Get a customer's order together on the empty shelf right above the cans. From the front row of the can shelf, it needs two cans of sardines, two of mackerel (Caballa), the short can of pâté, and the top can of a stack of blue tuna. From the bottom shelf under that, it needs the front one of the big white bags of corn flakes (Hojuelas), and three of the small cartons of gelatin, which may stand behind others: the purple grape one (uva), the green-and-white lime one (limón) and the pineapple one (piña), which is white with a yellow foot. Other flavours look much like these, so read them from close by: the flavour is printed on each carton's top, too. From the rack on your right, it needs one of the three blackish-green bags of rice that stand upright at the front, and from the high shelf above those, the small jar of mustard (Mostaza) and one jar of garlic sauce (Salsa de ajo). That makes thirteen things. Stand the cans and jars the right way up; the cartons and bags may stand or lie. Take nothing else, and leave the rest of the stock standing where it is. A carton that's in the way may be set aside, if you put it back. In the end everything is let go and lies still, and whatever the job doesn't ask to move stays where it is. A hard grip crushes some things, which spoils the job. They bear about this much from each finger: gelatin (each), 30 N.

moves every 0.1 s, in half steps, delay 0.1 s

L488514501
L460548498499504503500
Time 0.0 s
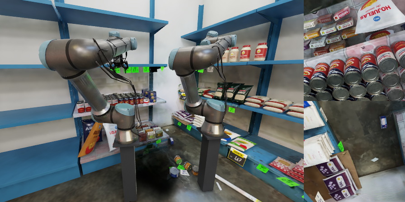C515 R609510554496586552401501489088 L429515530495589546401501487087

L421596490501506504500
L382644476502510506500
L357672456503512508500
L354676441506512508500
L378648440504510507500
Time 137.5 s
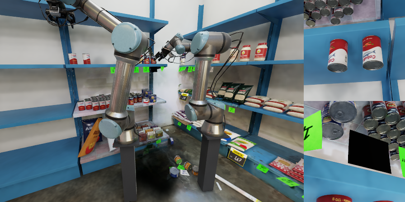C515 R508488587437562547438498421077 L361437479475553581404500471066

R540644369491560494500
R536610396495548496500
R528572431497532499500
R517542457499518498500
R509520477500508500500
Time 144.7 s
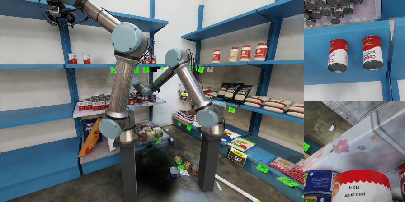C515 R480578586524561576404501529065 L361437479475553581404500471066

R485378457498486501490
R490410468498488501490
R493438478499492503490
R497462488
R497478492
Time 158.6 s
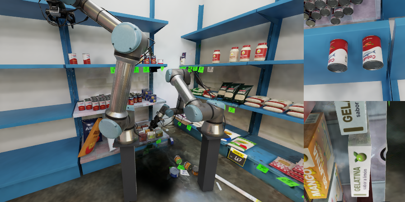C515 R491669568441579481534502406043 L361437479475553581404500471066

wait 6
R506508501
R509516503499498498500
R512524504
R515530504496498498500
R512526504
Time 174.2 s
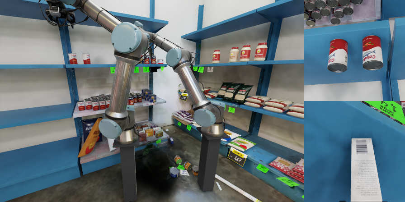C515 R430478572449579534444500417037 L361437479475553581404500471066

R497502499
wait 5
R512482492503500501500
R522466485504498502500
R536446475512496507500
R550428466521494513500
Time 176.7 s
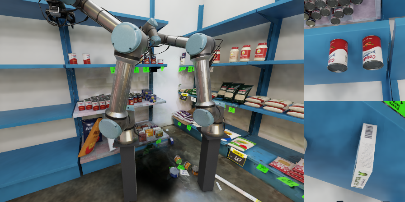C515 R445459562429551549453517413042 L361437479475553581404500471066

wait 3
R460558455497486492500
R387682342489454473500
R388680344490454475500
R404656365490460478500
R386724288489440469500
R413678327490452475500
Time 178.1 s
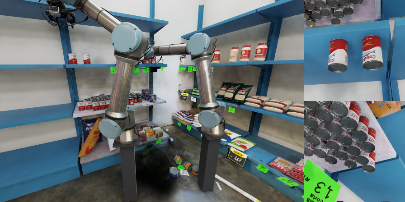C515 R423499524428568517491515402042 L361437479475553581404500471066

R489526473499494496500
R494516487
R496510493
R498508497
R499504498
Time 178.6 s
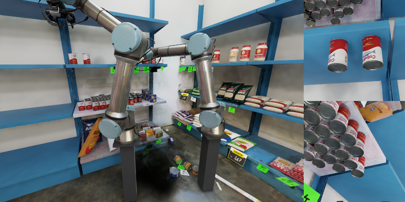C515 R421504519429569514496515401042 L361437479475553581404500471066

hold
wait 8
R496536515499498498500
R487638545496490493500
R485786582490480485500
R485772575492482484500
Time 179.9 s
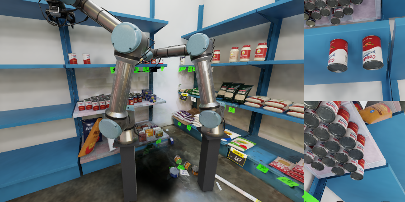C515 R421510521430570512497514401042 L361437479475553581404500471066

R493718558492484488500
R518812565487478485500
R518748548489484488500
R517700537491486490500
R555808538484480487500
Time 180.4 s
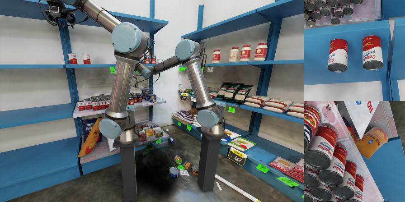C515 R421554532435576501508508401042 L361437479475553581404500471066

R549750527486484490500
R542702520490486492500
R587796507483480492500
R573736501485484496500
R625828478476478497500
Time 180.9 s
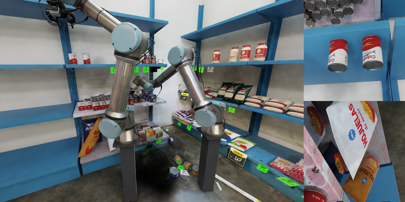C515 R427587536439579491516502401042 L361437479475553581404500471066

R604756476482482498500
R583690476484486498500
R608712453481486501500
R625718435479486502500
R605682441482488502500
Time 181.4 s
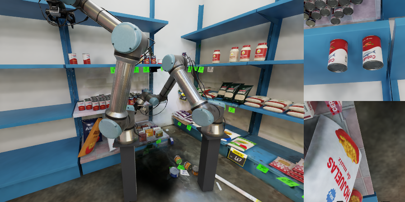C515 R444627532442578477525491404042 L361437479475553581404500471066

R593650442485490503500
R561594459491494504500
R537556473494496502500
R520530484
R510516491
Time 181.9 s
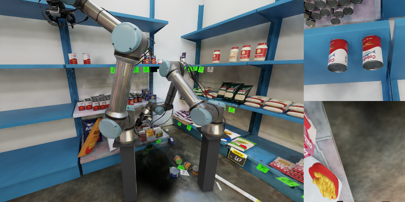C515 R455645526441576471529486405042 L361437479475553581404500471066

R507508496
R503506498
R502504499
hold
hold
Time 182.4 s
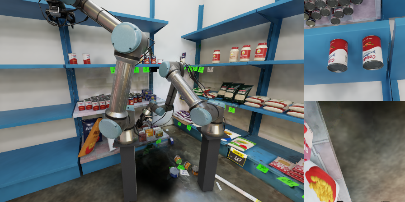C515 R456646525442575470530485406042 L361437479475553581404500471066

hold
R495512528502498506500
R491544598501496519500
R495588689505494535500
R512628762509494552500
R517612725509496545500
R537622731511498548500
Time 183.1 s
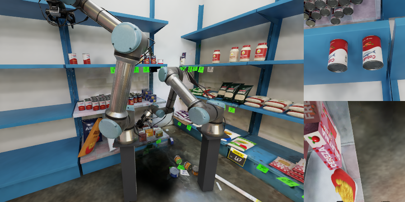C515 R455657547432566469534492406042 L361437479475553581404500471066

R544602687512500540500
R537574634510500529500
R528548588505502518500
R515526548504500509500
R508512523
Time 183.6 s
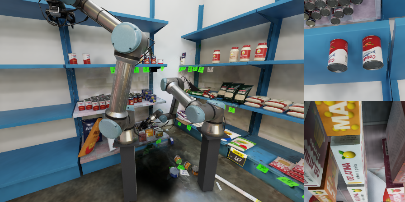C515 R460669568422556472535501406042 L361437479475553581404500471066

R503506512
R502502506
hold
hold
hold
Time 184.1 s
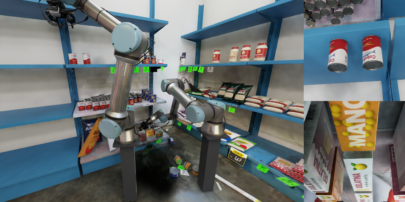C515 R461670571421555472535502406042 L361437479475553581404500471066

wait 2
R503504501502498492500
R506510501504496485500
R509514503507494478500
R512516507509492474500
R513520508510492472500
R513522508510492472500
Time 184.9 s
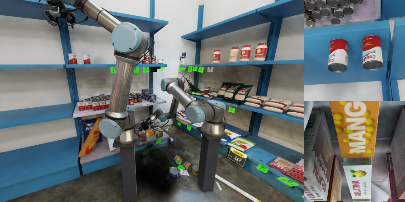C515 R462672571427562472537501407042 L361437479475553581404500471066

R512524507510492472500
R509524506509492474500
R508524504509492477500
R505526504508492480500
R502526503508494483500
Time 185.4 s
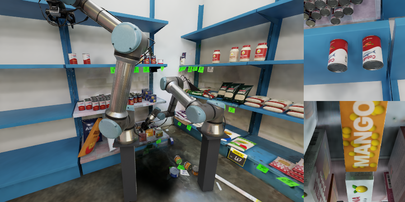C515 R464677572437573472541500409042 L361437479475553581404500471066

R502526503507494486500
R499528503507496488500
R499530498503496491500
R498528497503498493500
R496526498
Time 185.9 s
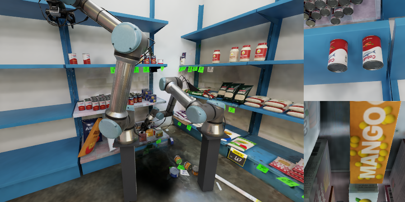C515 R464680572443578473543500410042 L361437479475553581404500471066

R496518498501498497481
R496512498502500499481
R497506499500500500481
R499504498
R499502498500500500491
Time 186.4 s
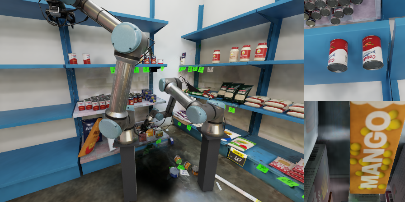C515 R464683572445579473543500410024 L361437479475553581404500471066

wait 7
R502496496501502502500
R506488494501506504500
R511476488502512506500
R514462486501516509500
R519442485503522512500
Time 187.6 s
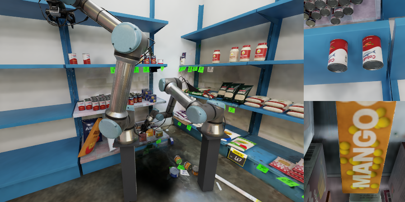C515 R465682570443578475541501409024 L361437479475553581404500471066

R520424484503526515500
R520400484504530517500
R519382485503532519500
R514376493502528518500
R511376498502524518500
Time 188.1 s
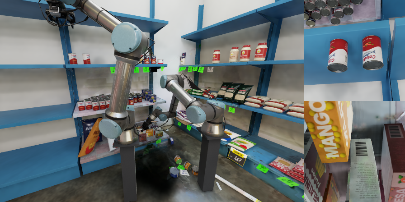C515 R467671568435574484529504404024 L361437479475553581404500471066

R507406500502516513500
R504436502501510509500
R504462502501506504500
R502478503
R502486503
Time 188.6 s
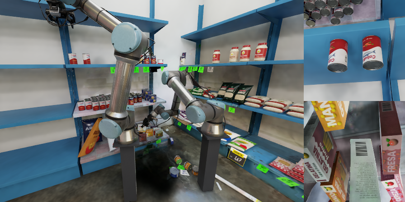C515 R468659567429570490520506402024 L361437479475553581404500471066

R501490504
R501494504
R499496503
hold
hold
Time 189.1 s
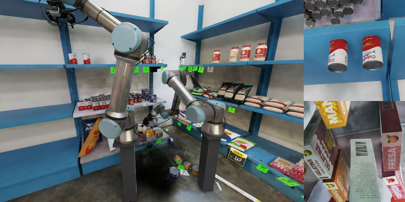C515 R468657568429570490520507402024 L361437479475553581404500471066

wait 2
R505476489500502500500
R508448480498504501500
R511404463496510501500
R514370452494512502500
R515342444494514502500
R515326437493516500500
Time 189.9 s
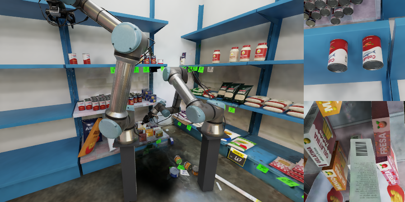C515 R469647565428569492516505401024 L361437479475553581404500471066

R513364451496512501500
R510360450494512499500
R508354451494510499500
R504338449493510497500
R502324446495510496500
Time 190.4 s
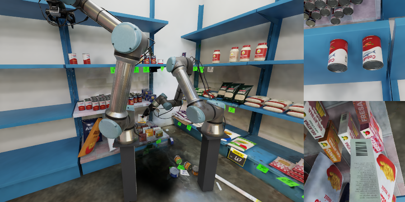C515 R471624557428569495510503400024 L361437479475553581404500471066

R501362458495508496500
R496358459497506495500
R493352461496506493500
R485336464496504491500
R479320466497502488500
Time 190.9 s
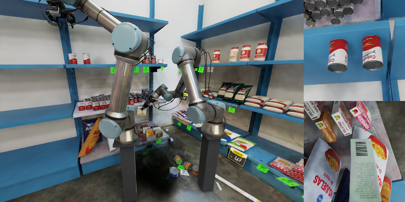C515 R471601551429570496505500400024 L361437479475553581404500471066

R482358476498502489500
R484352480498500489500
R483346482497500488500
R486330486498500487500
R488314486498500487500
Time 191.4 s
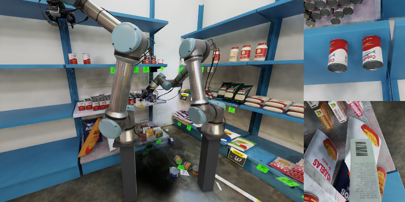C515 R468578548433574496505498400024 L361437479475553581404500471066

R492354488498500489500
R497350492498502489500
R500344493498502489500
R503328498499502488500
R507314500498502487500
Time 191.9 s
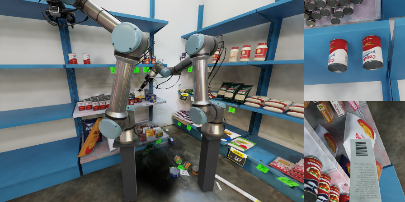C515 R467553547438578495504497400024 L361437479475553581404500471066

R507354500499502491500
R508350502499502491500
R511344502499504491500
R510328508498504489500
R512314511498506489500
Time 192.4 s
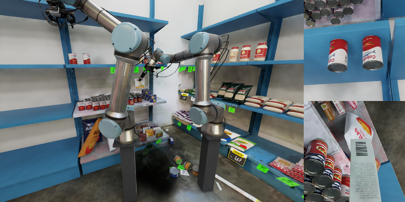C515 R468529547442581495502496400024 L361437479475553581404500471066

R508354509499504491500
R507352514500506493500
R505350518500508493500
R499336527499510496500
R495324535499514496500
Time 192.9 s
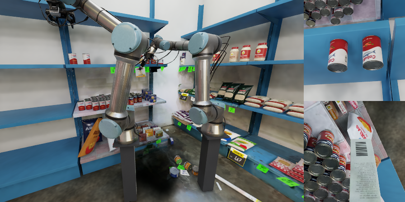C515 R469502550445584497498496400024 L361437479475553581404500471066

R485326546501518497500
R478334553502520499500
R470356559501524502500
R463378563502526503500
R463410556502526503500
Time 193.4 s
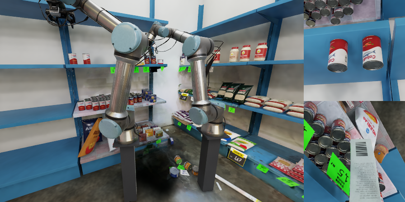C515 R467479557446584503490496401024 L361437479475553581404500471066

R464436551502524503500
R466460542502520503500
R467474537502518503500
R467486534502518503500
R467492534502518503500
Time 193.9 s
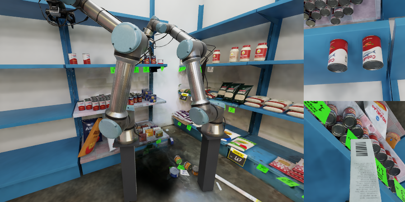C515 R462469564445583510478497403024 L361437479475553581404500471066

R467498534502518503500
R466502532502518503500
R466506532502518503500
R466510532502518503500
R467514530502518503500
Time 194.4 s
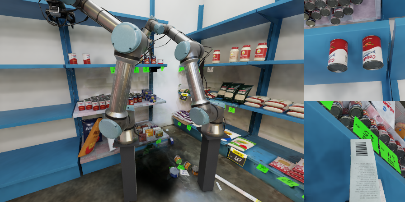C515 R457468569444581517468498405024 L361437479475553581404500471066

R467516530502518503500
R467518530504518502500
R467522530503518501500
R467524530503518501500
R467524527501518502500
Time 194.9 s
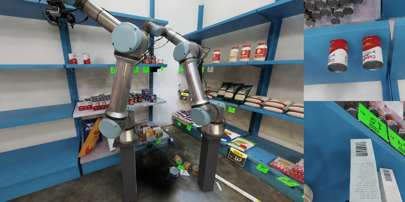C515 R452470574445580524459499409024 L361437479475553581404500471066

R467524527501516502500
R469524526502516503500
R471528525501514502500
R472532523501514502500
R476534521501512502500
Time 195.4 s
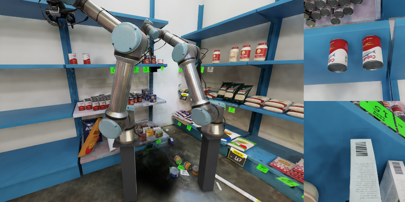C515 R449472577446579529452499412024 L361437479475553581404500471066

R476536518501510502500
R481534515502508499500
R485532510
R490526507500504500513
R492520503500502500513
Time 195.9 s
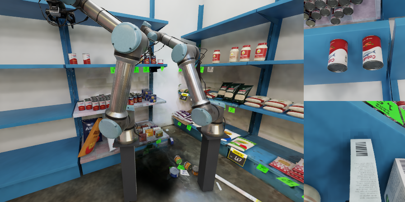C515 R446477580447579532448500415024 L361437479475553581404500471066

R494514502500500500513
R496506501500500500513
R497502499500500500505
hold
hold
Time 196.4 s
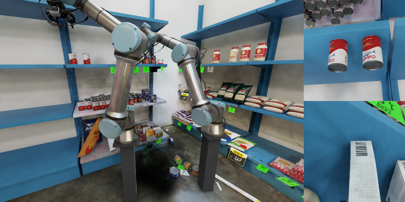C515 R445478580448579533447500415037 L361437479475553581404500471066

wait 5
R514482493501498502500
R528462484
R546438471507494510500
R561420461511490517500
R571414455517484525500
R576412451523480530500
R569424456521480532506
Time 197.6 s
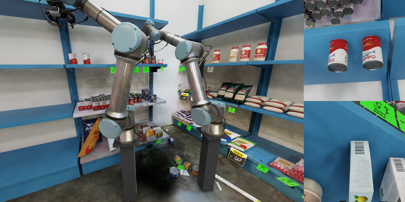C515 R452469575440573534451500413037 L361437479475553581404500471066

R562436460521482532506
R545456470516486523506
R530472480510492515506
R518484488506496508500
R510492493
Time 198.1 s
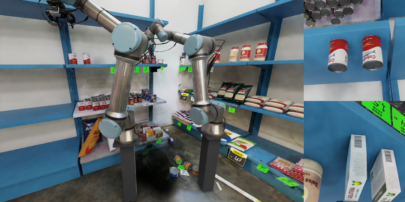C515 R459461571429562534458502409043 L361437479475553581404500471066

R505494497
R503496498
R503498498
R503498501
hold
